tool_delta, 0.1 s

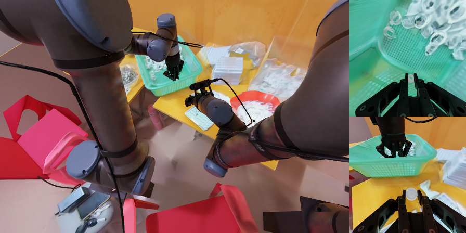R 23 635 506, -22 61 76, 96 0 28, 37. L -73 635 636, 0 100 0, 67 0 74, 19. Camera 657, -10 85 52, 99 12 0

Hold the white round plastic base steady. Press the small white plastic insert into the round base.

R500496502500500500464 L500500493500500500481
